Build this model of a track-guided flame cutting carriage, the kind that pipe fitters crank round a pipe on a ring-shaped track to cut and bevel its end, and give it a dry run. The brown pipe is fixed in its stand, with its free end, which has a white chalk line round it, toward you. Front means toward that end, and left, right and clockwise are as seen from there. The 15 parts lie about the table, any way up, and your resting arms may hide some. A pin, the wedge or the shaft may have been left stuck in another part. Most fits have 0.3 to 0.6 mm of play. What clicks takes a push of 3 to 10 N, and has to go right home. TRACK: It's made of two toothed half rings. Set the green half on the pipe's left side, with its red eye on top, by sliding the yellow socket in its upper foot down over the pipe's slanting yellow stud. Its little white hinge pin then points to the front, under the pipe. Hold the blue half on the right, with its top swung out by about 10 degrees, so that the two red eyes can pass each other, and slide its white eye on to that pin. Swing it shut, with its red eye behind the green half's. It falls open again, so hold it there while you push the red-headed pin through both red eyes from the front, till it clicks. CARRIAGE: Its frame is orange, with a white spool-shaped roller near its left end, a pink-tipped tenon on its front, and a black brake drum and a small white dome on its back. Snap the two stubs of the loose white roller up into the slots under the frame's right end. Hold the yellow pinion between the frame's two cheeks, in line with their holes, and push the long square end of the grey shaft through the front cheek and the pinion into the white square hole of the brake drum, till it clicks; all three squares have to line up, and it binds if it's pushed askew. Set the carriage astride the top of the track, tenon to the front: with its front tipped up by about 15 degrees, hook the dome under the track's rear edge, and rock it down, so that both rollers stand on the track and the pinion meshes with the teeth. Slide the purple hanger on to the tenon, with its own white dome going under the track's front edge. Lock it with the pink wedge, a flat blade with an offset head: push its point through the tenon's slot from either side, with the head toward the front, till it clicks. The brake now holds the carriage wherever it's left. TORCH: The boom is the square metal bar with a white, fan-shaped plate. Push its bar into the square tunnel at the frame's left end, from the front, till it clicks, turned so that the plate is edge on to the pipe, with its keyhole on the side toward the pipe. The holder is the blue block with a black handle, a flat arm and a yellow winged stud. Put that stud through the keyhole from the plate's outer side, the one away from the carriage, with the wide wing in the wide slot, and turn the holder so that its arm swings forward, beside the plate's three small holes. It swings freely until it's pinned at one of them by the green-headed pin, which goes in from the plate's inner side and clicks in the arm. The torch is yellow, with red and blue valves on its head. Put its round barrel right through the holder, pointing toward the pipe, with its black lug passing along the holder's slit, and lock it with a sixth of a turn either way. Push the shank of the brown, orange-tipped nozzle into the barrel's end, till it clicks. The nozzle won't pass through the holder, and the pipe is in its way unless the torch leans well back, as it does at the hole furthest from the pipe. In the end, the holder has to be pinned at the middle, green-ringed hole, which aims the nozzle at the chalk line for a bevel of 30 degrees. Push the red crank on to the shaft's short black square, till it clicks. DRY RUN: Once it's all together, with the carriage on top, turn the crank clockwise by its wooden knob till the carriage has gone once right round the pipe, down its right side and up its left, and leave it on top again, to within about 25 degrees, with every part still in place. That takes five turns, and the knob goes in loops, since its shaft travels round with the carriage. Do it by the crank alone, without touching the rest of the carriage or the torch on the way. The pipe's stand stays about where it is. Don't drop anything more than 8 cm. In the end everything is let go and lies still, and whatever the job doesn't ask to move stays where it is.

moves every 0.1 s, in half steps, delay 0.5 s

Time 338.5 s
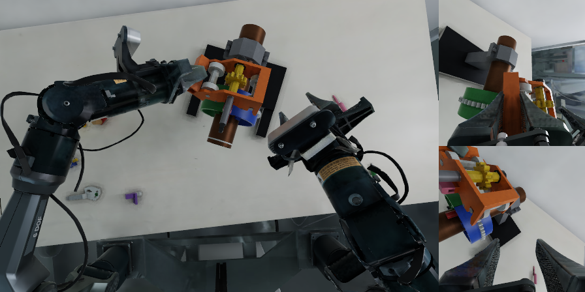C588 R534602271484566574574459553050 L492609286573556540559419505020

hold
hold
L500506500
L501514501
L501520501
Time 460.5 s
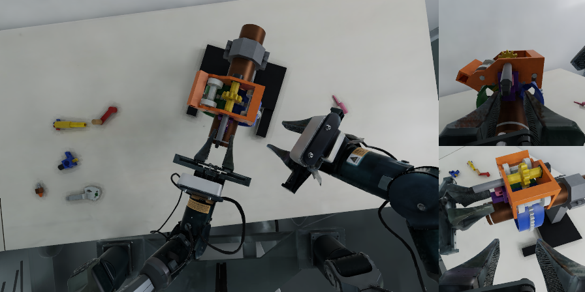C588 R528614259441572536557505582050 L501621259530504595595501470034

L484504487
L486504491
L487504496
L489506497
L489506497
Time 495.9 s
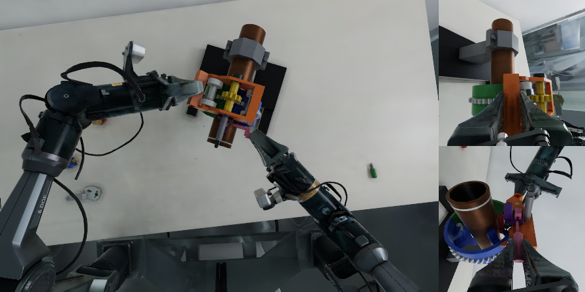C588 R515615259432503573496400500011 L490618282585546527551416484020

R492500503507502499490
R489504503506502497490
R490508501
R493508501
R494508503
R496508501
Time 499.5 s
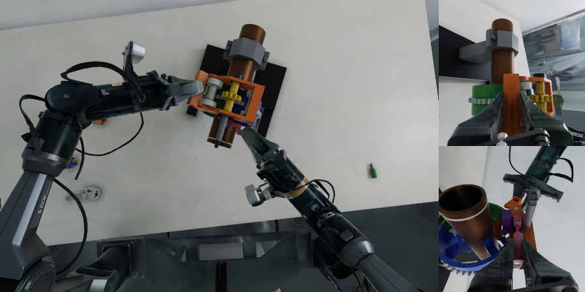C588 R511615260433500574496400496011 L490618282585546527551416484020

hold
R493500501
R489500503
R486502506
R484502504
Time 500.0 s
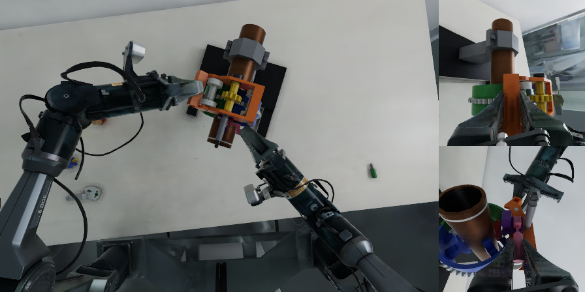C588 R510615261433500575496400497011 L490618282585546527551415484020

R484502504
R484502504
R484500504
R486500503
R487502504
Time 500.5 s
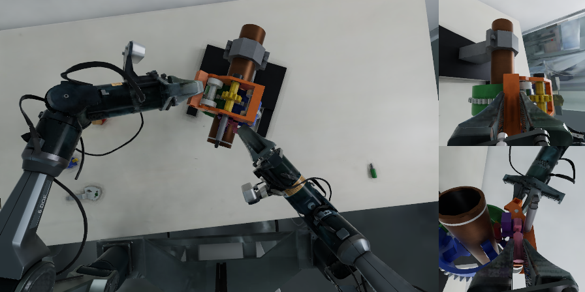C588 R509615261433500574496400497011 L490618282585546527551415484020

R487500504
R483500506
R482500507
R477500508
R475500508
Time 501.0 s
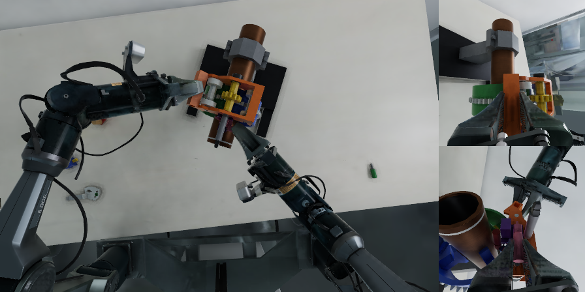C588 R506615262433500574496400497011 L490618282585546527551415484020

R476502510501498501490
R477502511501496504490
R479502510499498504490
R479502510494502503490
R477502508493500499490
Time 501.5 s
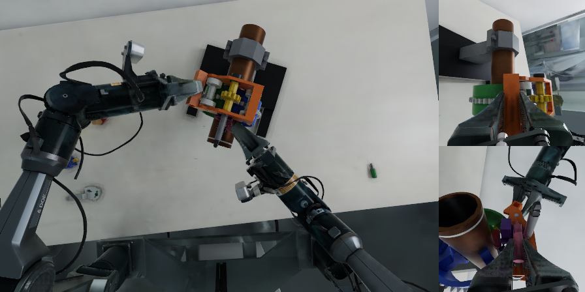C588 R506615262434500575496400497011 L490618282585546527551415485020

R477502506493500496490
R479502507499496493490
R479500507501492490490
R480500508506490492490
R479500510508490492490
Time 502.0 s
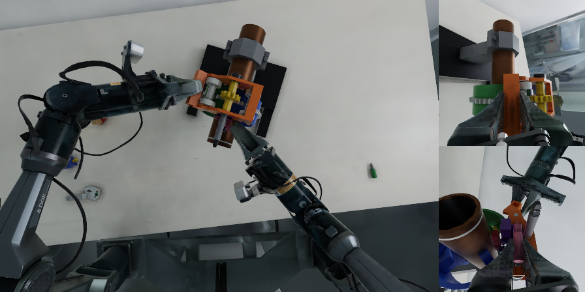C588 R505615263435499576498400497011 L490618282585546527551415485020

R480500508508492497490
R482500510507494501490
R480502508501496501490
R479502507496500501490
R486502506
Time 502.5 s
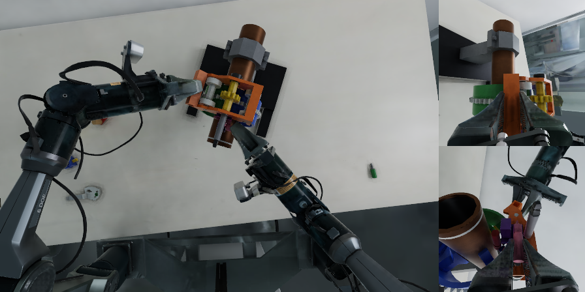C588 R505615263434500575496400497011 L490618282585546527551415485020

R489502503
R493502501
R497502500
R503502500
R506502497
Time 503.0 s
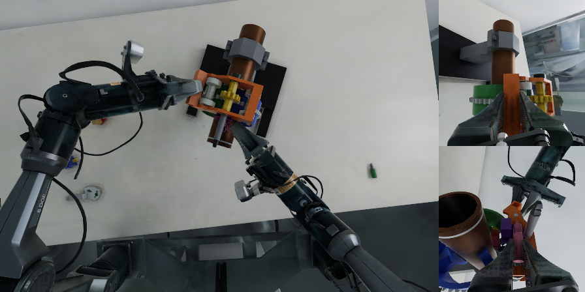C588 R505615263434499575496400495011 L489618282585546527551415485020

R506502497
R503502497
hold
hold
hold
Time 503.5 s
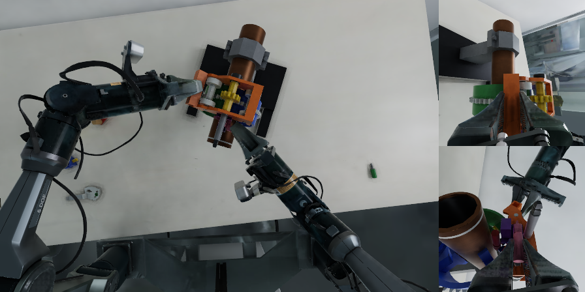C588 R506615263434499575497400496011 L490618282585546527551415485020

hold
hold
hold
hold
hold
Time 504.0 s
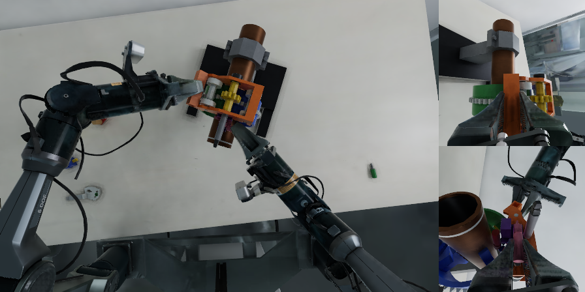C588 R506615263434499575497400496011 L490618282584546527551415485020

hold
hold
R501502499500498500518
R501502499500498500518
R501502499500500500513
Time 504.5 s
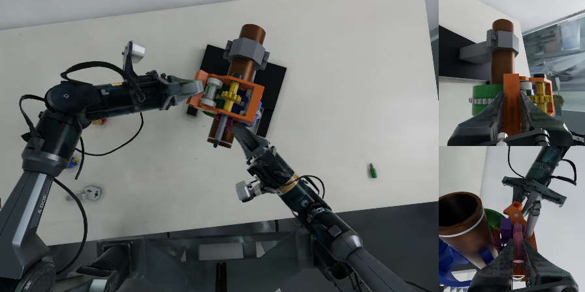C588 R506615262433500575497400497011 L490618282584546527551415484020

R506500503
R504500504
R504498504
R503498503
R510498493
R517498483
R521498479
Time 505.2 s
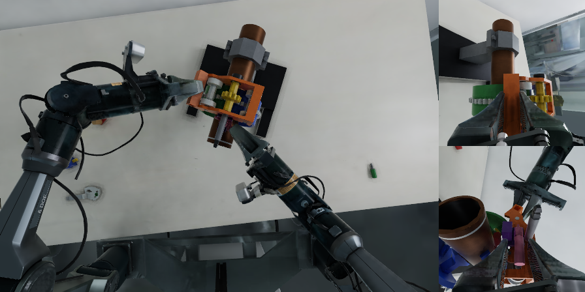C588 R505615262432500573496400497028 L490618282584546527551415484020

R518496482
R516494484
R510494490
R507494490
R508496489
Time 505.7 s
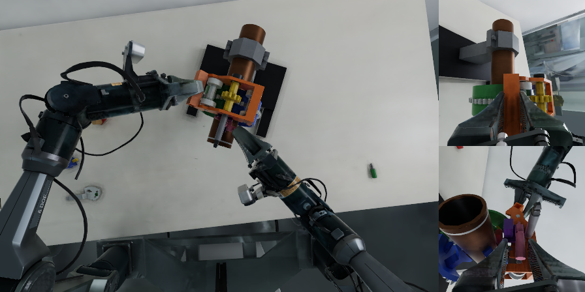C588 R506616261433501574496400498028 L490618282584546527551415484020

R510496487
R510496487
R507494490
R503494494
R500494497
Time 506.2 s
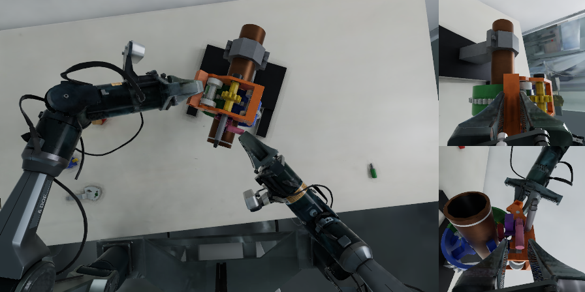C588 R510616258433501574496400498028 L490618282584546527551415484020

R499496499
R499496499
hold
hold
hold
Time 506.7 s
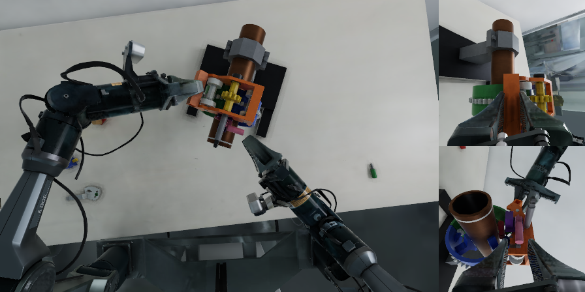C588 R512616256433501575496400498028 L490618282584546527551415484020

hold
L500500500500500500527
L500500500500500500527
L499500501500500500520
L490498507
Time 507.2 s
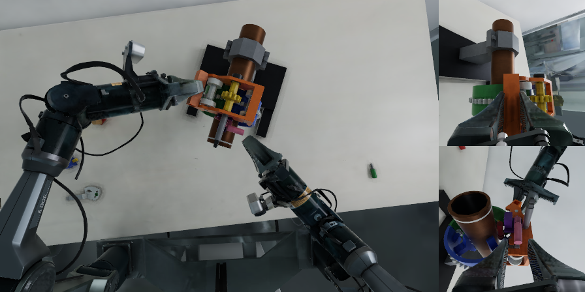C588 R512615256433500574496400497028 L490618282584546527551415484020

L487496510
L490496510
L492496508
L482492504
L475488500
L480488497
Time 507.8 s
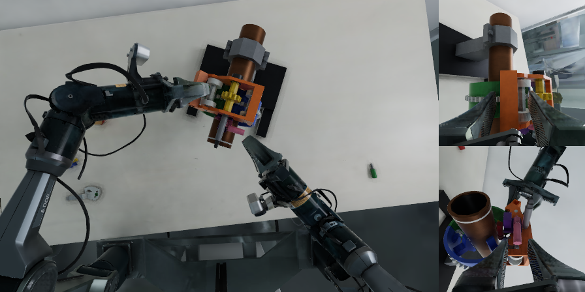C588 R512615256433500574497400497028 L492619281585546525550415484045

L480486491
L483486489
L483486489
L487488490
L489488489
L489488489
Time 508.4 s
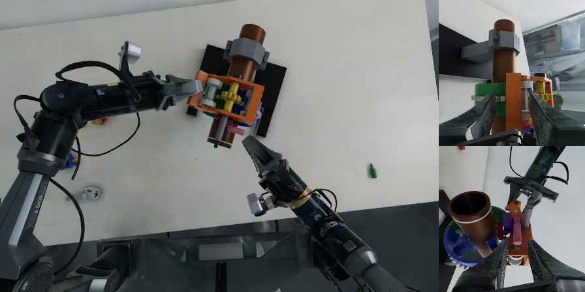C588 R512615256433500574497400497028 L488618282585546527551415485045

L486488489
L486488489
L490490490
L496492493
L499494493
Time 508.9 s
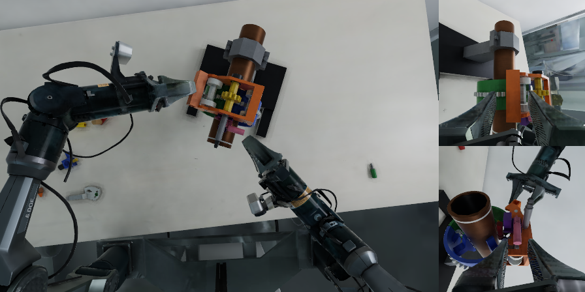C588 R512615256433500574497400497028 L485616281585546527551415485045

L500494494
L500494494
L500494494
L500496494
L500498497
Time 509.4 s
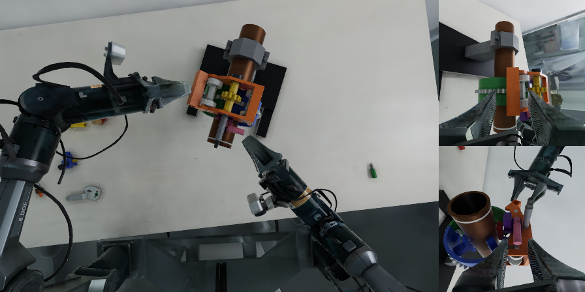C588 R512615256433500574497400497028 L483615280585546527551415485045

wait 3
R511500489499500499510
R524502476499500499510
R550514479486506494505
R568530489473510490500
R555530496475510491500
R557540503470514493500
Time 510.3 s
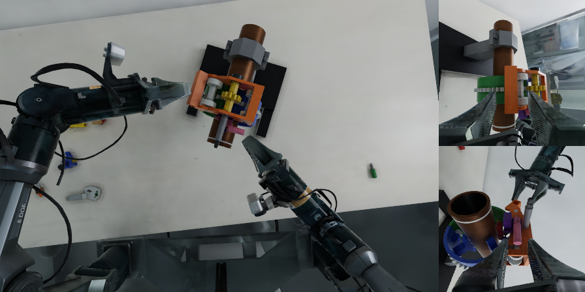C588 R512615256433500574497400497031 L483614280585546526551415484045

R564544510466520491500
R555540510470518493500
R558542513469522494500
R565542517469526494500
R554534514475522497500
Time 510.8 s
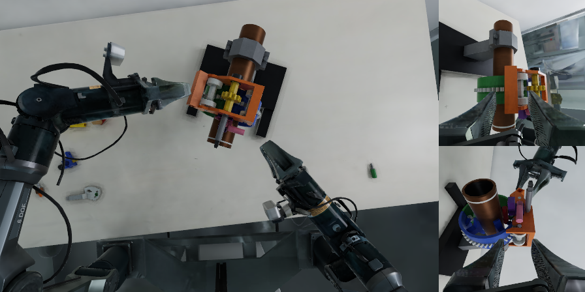C588 R522616253437508577495400506038 L483614280585546526551415484045

R558532516475524497500
R565530520473528499500
R551522517479522499500
R557524514476526501500
R565526514473530501500
